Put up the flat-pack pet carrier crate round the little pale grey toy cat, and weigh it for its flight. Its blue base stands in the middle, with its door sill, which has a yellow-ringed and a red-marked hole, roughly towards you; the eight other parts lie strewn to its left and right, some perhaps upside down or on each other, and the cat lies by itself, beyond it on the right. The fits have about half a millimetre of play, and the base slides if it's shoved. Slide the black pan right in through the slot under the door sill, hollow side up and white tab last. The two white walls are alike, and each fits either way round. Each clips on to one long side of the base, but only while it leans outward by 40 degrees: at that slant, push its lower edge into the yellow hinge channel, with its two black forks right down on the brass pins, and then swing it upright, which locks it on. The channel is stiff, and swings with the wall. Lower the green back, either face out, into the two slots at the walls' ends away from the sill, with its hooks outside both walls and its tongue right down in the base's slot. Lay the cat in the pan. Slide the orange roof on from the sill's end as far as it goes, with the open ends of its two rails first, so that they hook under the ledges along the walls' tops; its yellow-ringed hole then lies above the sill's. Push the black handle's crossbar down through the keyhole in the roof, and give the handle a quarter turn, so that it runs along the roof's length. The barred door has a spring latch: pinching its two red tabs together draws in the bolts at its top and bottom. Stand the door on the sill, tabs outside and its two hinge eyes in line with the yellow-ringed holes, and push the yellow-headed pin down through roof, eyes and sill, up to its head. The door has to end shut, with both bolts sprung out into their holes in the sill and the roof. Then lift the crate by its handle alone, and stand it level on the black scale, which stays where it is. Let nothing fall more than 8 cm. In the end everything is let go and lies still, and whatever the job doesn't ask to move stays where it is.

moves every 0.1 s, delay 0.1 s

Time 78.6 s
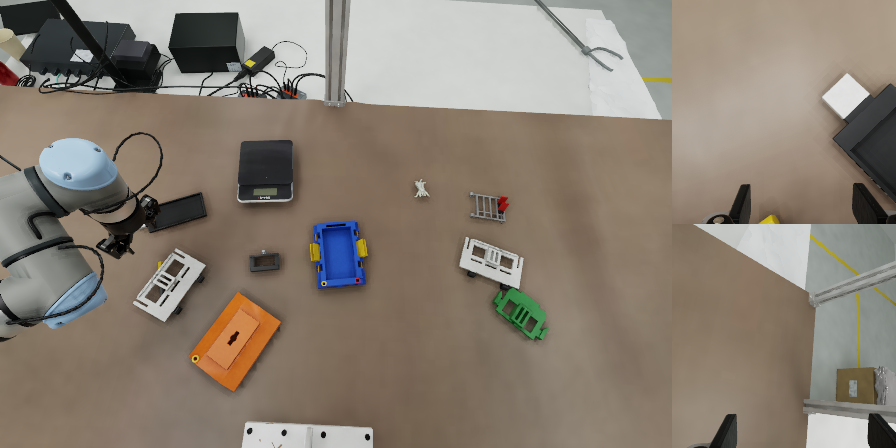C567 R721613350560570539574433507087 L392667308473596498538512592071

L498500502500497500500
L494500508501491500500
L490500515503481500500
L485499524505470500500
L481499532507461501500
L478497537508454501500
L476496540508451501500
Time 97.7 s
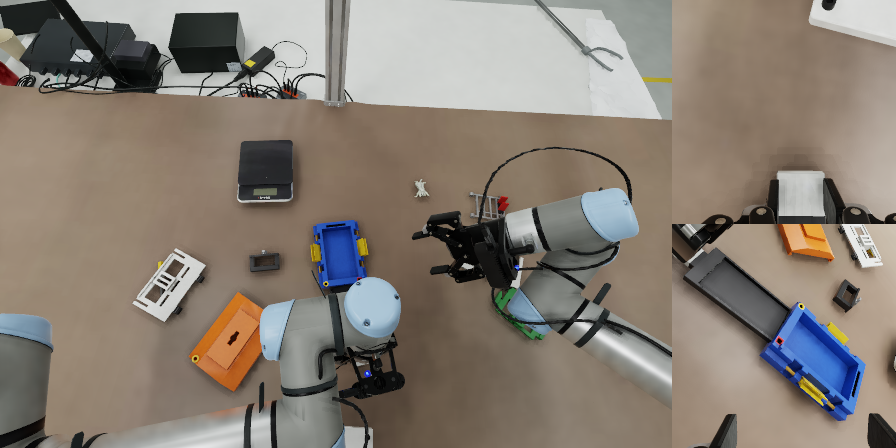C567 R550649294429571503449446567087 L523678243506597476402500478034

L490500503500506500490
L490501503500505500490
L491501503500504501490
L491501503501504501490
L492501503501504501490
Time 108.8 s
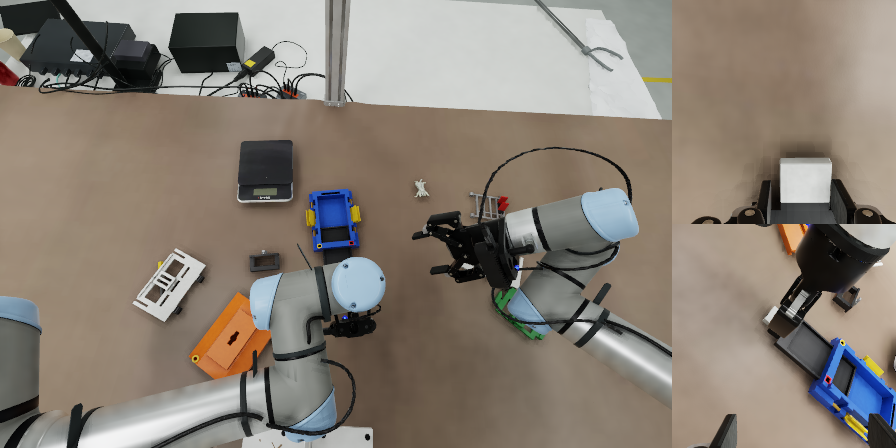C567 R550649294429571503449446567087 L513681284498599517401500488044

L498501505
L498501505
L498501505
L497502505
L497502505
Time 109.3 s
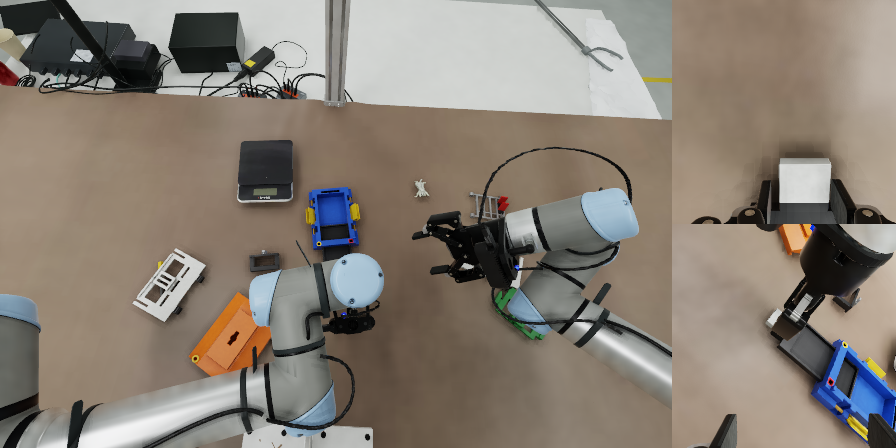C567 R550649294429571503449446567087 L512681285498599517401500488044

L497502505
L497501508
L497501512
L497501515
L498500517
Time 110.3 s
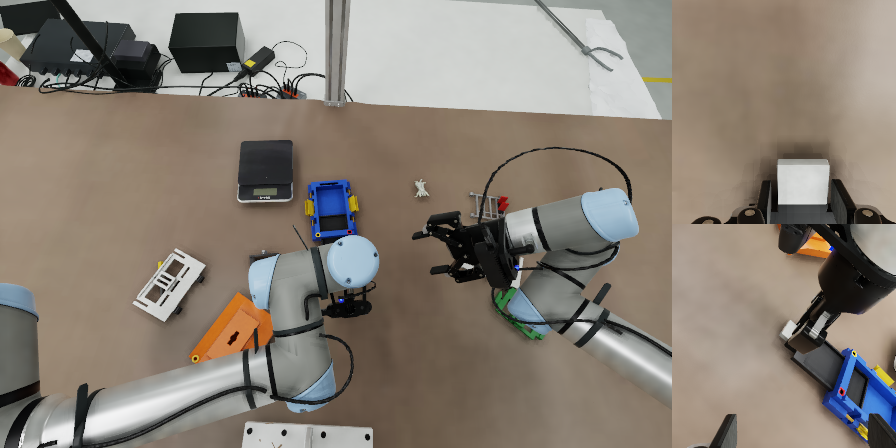C567 R550649294429571503449446567087 L511681292498599517401500488044

L497501518
L498500514
L498500513
L498500512
L498500511
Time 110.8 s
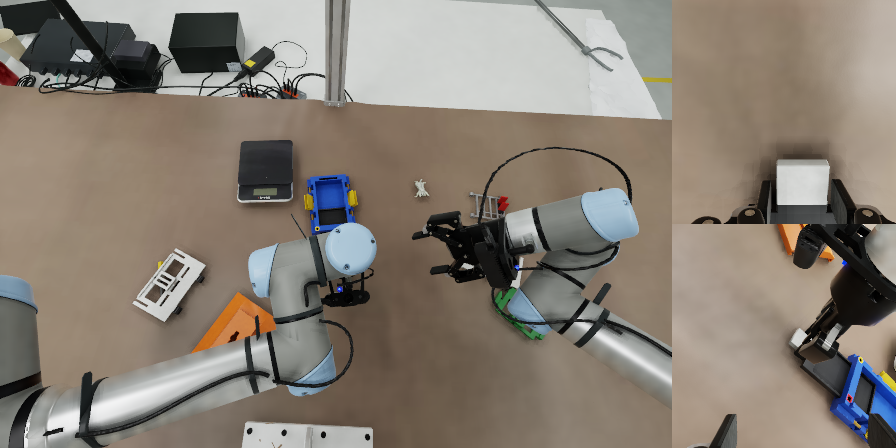C567 R550649294429571503449446567087 L511681297498599517401500488044

L498500511
L499500511
L499500511
L499501510
L499501509
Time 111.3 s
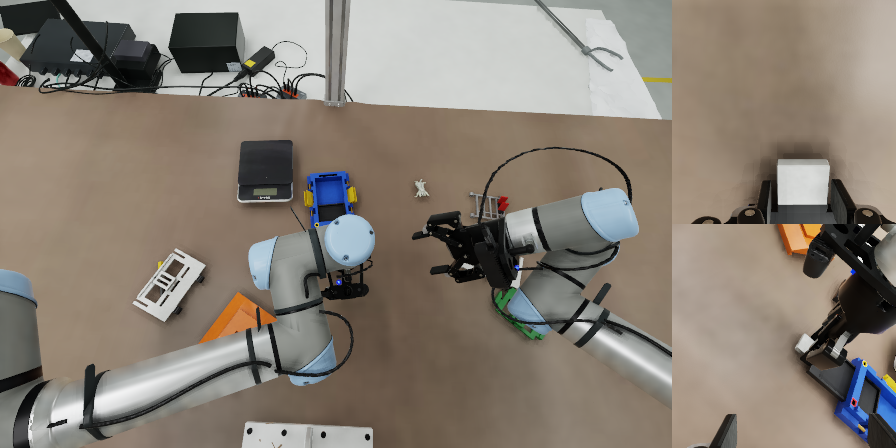C567 R550649294429571503449446567087 L510681300498599517401500488044

L499501508
L499500507
L499500506
L499500506
L499500505
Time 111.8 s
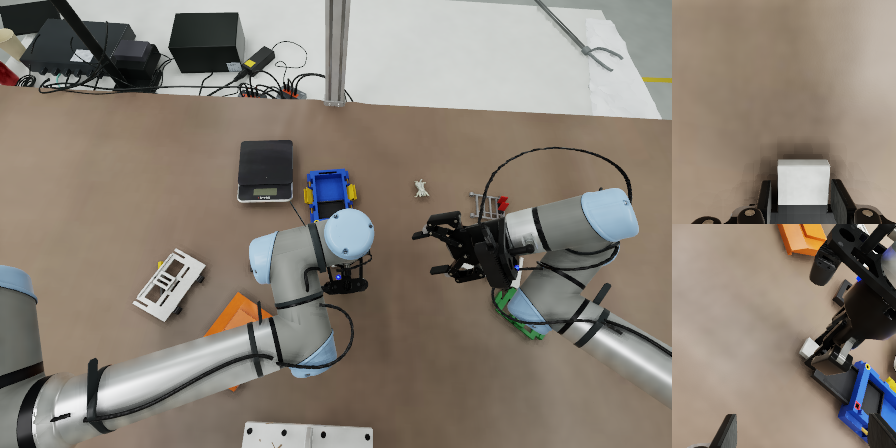C567 R550649294429571503449446567087 L510681303498599517401500488044

L499500505
L499501504
L499501504
L499501504
L499500504
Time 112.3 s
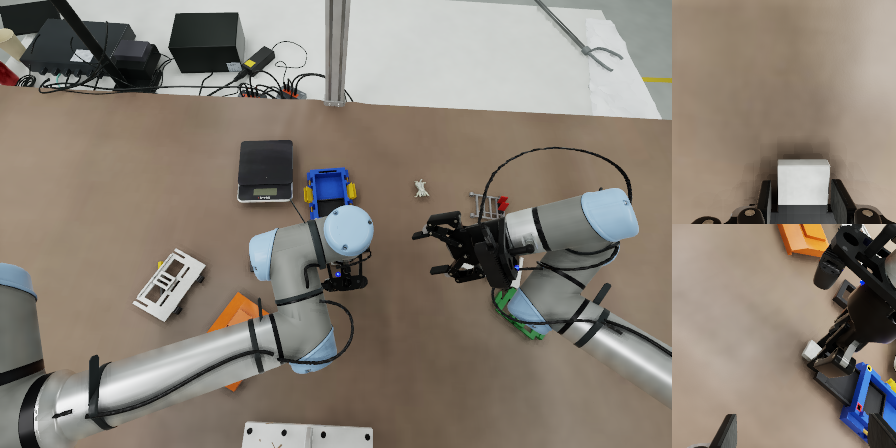C567 R550649294429571503449446567087 L510681304498599517401500488044

L499500504
L499500504
L499500504
L499501504
L499501504
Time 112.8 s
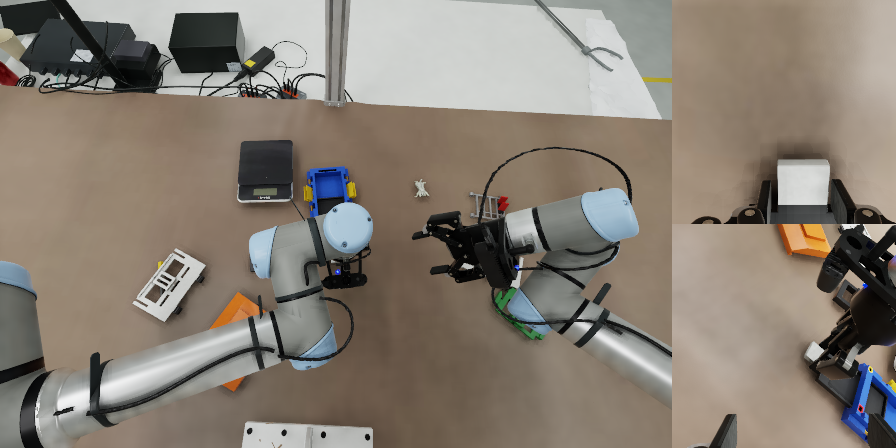C567 R550649294429571503449446567087 L510681305498599517401500488044

L499501504
L499500503
hold
hold
hold
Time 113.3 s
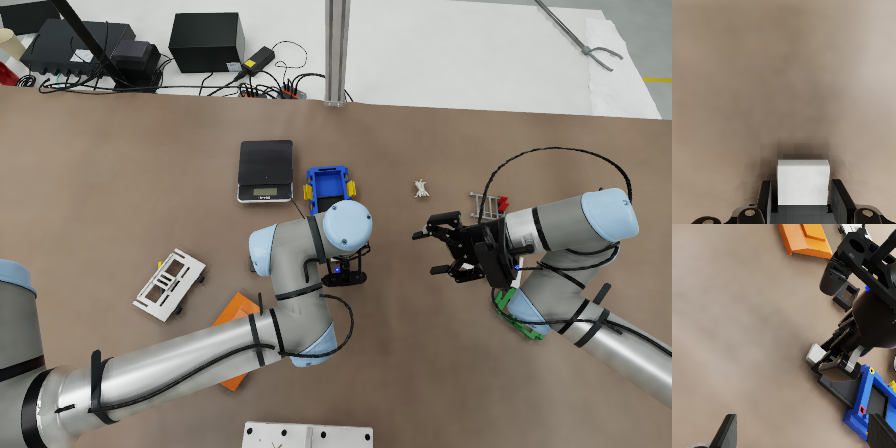C567 R550649294429571503449446567087 L509681306498599517401500488044

hold
L500501498
L500501497
L500501495
L500501494
L501501492
L500502491
L500503491
L500502491
L500502491
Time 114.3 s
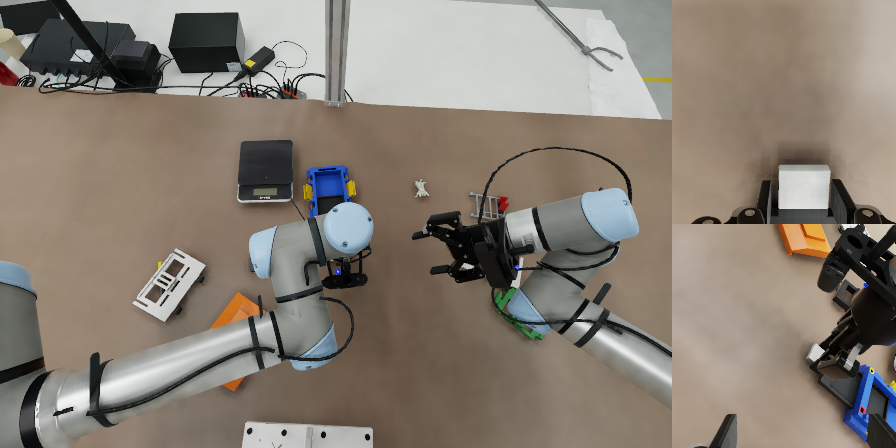C567 R550649294429571503449446567087 L510680305498599517401500488044

L500502491
L500503491
L500503491
L499503491
L499503491
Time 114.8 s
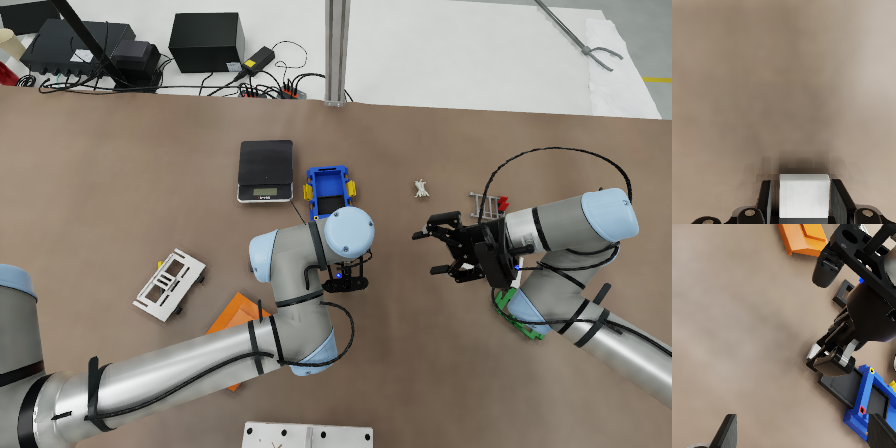C567 R550649294429571503449446567087 L510681303498599517401500488044

L499502491
L500502491
L500502491
L500502491
L500503491
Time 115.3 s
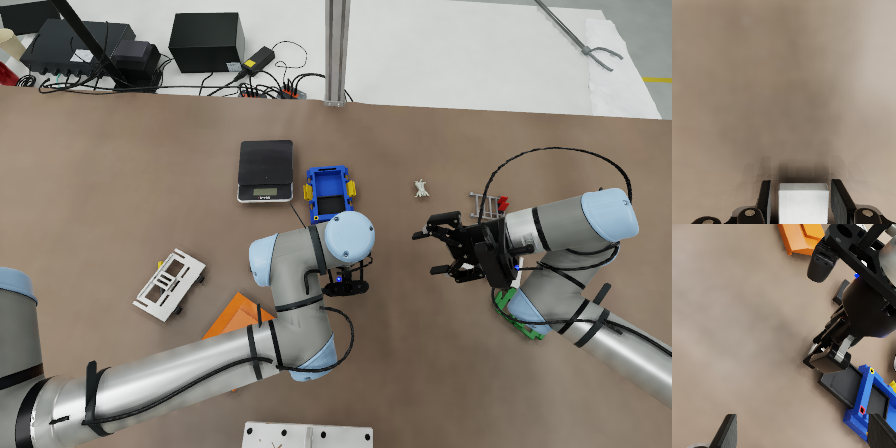C567 R550649294429571503449446567087 L510681302498599517401500488044

L500503491
L499503491
L499502491
L499502491
L500502491
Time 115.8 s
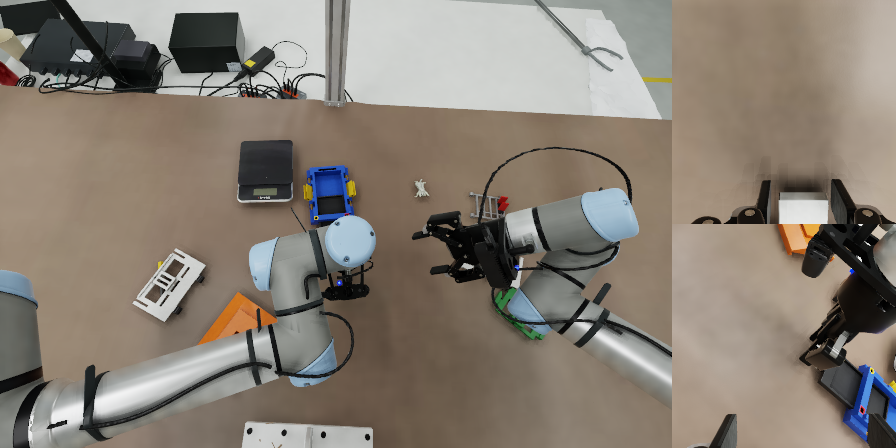C567 R550649294429571503449446567087 L510681300498599517401500488044

L500502491
L500502491
L500503491
L499503491
L499503491
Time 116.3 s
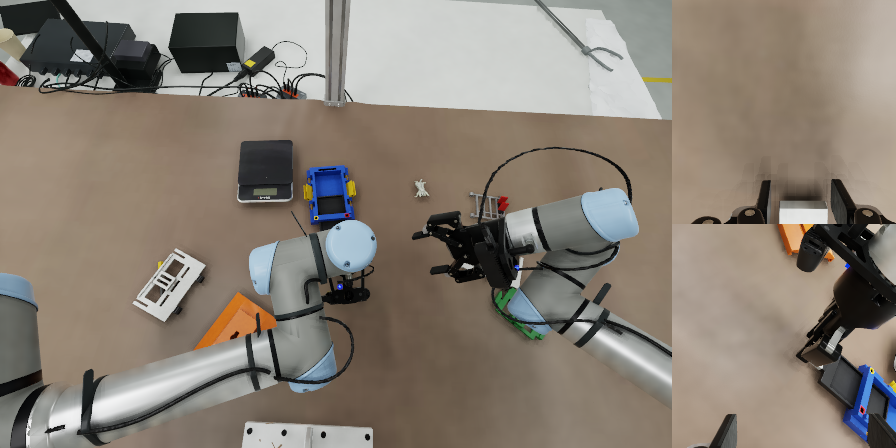C567 R550649294429571503449446567087 L511681298498599517401500488044

L499502491
L500502491
L500502491
L500502491
L500502491
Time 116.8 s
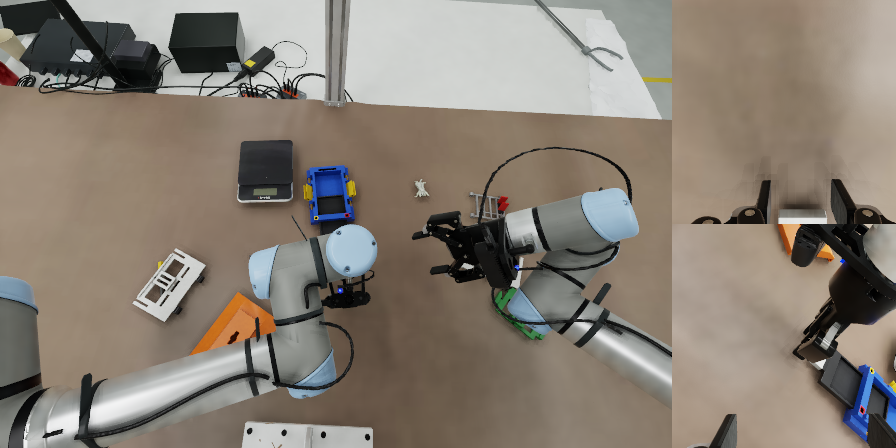C567 R550649294429571503449446567087 L511681296498599517401500488044

L500502491
L499503491
L499503491
L499503491
L500502491
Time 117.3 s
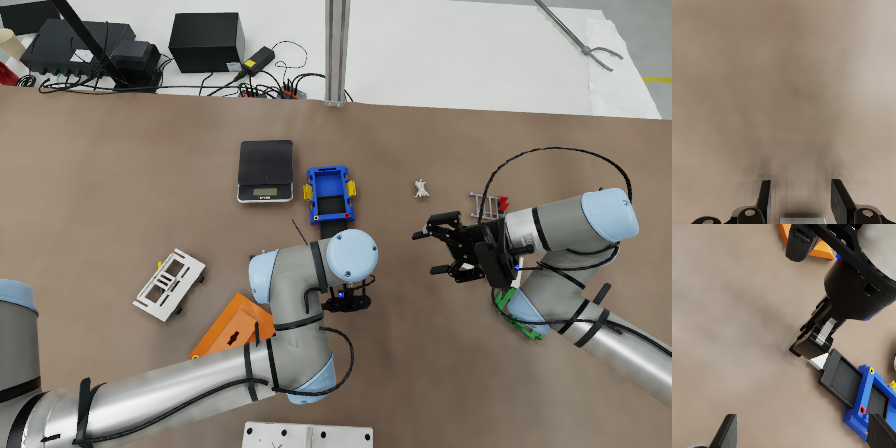C567 R550649294429571503449446567087 L511681294498599517401500488044

L500502491
L500502491
L500502491
L499502497
L498502502
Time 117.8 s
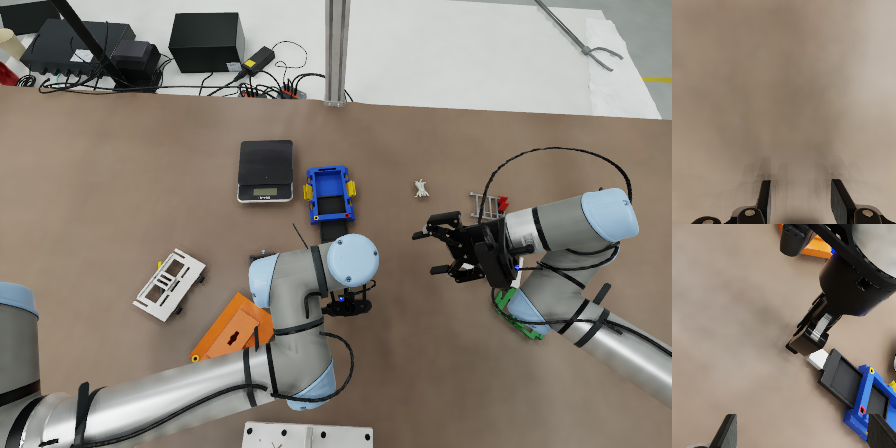C567 R550649294429571503449446567087 L511681292498599517401500488044

L497502508
L497502512
L497501515
L498500515
L499500512
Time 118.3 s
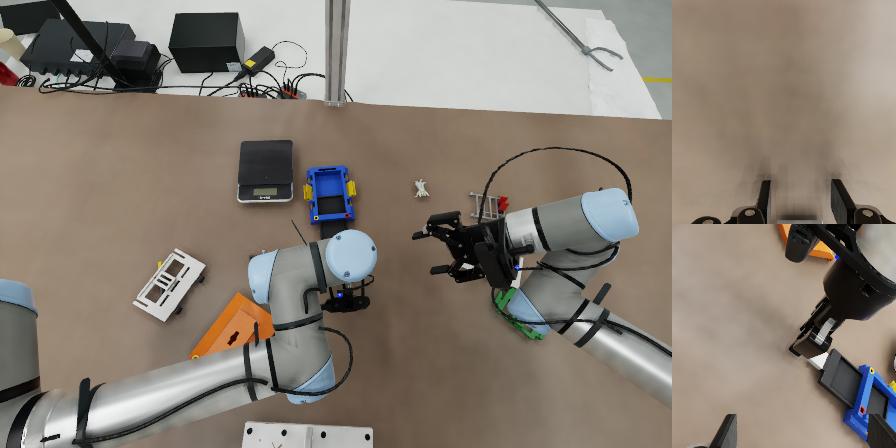C567 R550649294429571503449446567087 L511681295498599517401500488044

L499500511
L499500511
L499500510
L499500510
L499500509
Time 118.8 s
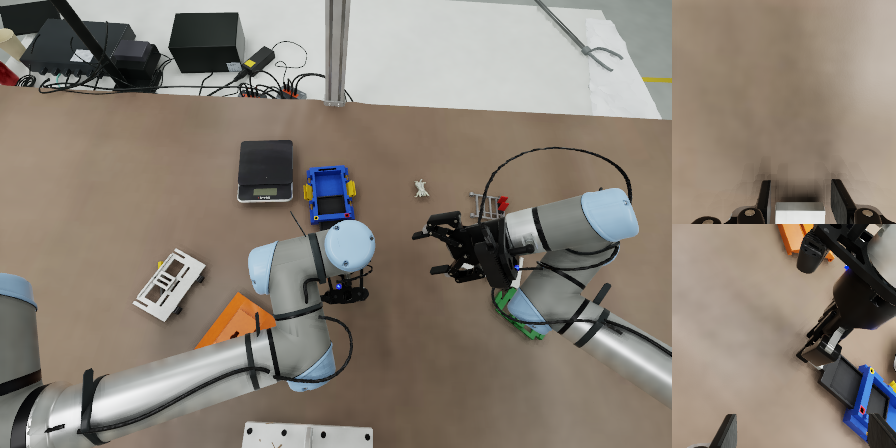C567 R550649294429571503449446567087 L510681299498599517401500488044

L499500509
L500500508
L500500507
L500500507
L500500506
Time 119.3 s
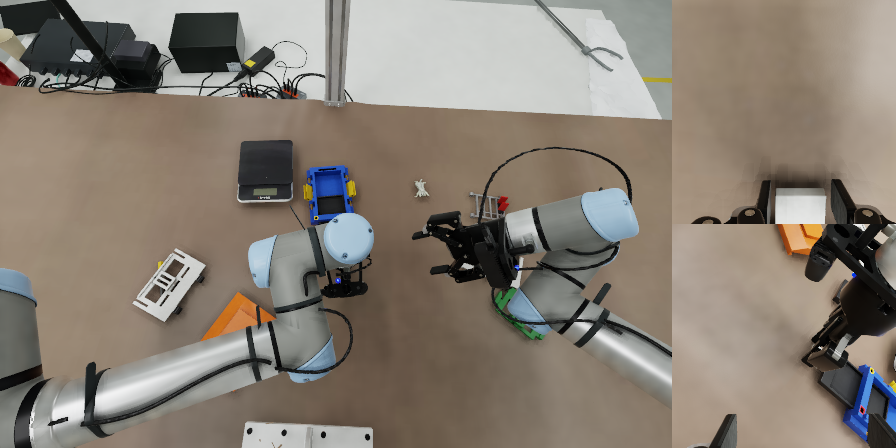C567 R550649294429571503449446567087 L510681301498599517401500488044

L500500505
L500500505
L500500504
L500500503
L500500503
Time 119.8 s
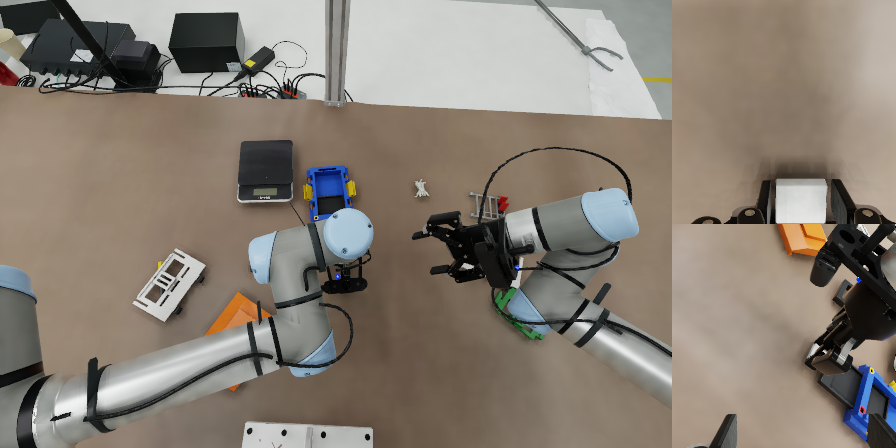C567 R550649294429571503449446567087 L510681303498599517401500488044

L500500503
L500500503
L500500503
L500500503
L500500503
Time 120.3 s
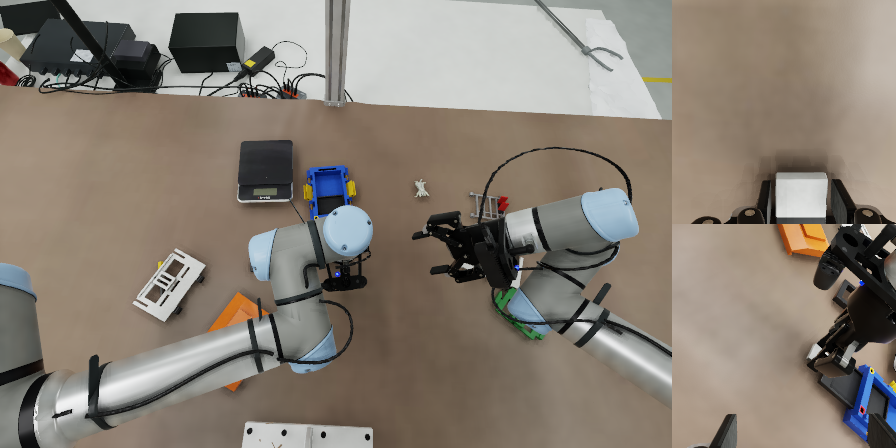C567 R550649294429571503449446567087 L509681304498599517401500488044

L499500503
L499500504
L500501503
L500501502
hold
